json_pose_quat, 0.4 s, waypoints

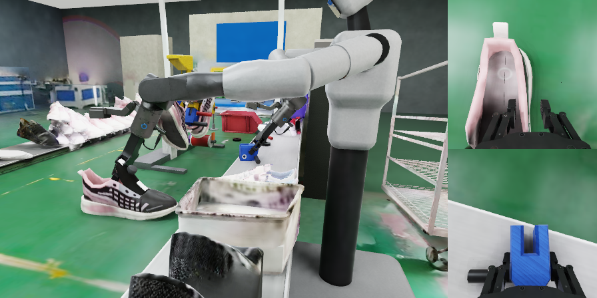R 352 43 39, 60 21 -77, 32 -95 -1, 44. L 630 492 56, 48 5 -88, 12 -99 1, 31. Camera 146 1144 328, 27 -93 -25, -96 -28 1
{"right": {"position": [0.352, 0.043, 0.039], "rotation": [0.057, -0.929, -0.149, -0.335], "gripper": 0.044}, "left": {"position": [0.630, 0.492, 0.056], "rotation": [0.012, -0.967, -0.059, -0.249], "gripper": 0.031}}

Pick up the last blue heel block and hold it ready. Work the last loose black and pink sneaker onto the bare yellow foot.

{"right": {"gripper": 0.000}, "left": {"position": [0.629, 0.492, 0.053], "rotation": [0.009, -0.968, -0.058, -0.246], "gripper": 0.000}}
